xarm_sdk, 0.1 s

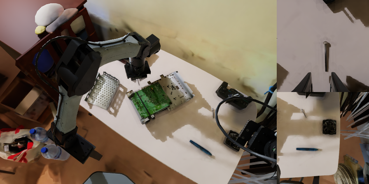R 275 -290 309, 45 0 -89, 2 -100 1, 98. L 383 161 39, -3 1 -100, 74 -68 -2, 24. Camera 34 -71 789, 36 23 -90, 54 -84 0
right.set_servo_cartesian([275.1, -290.3, 308.5, 179.4, -26.6, 1.2])
right.set_gripper_position(850)
left.set_servo_cartesian([382.7, 160.9, 39.2, -178.6, 0.7, 47.5])
left.set_gripper_position(207)

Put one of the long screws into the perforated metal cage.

left.set_servo_cartesian([385.2, 160.9, 35.3, -178.8, 0.6, 47.4])
left.set_gripper_position(203)
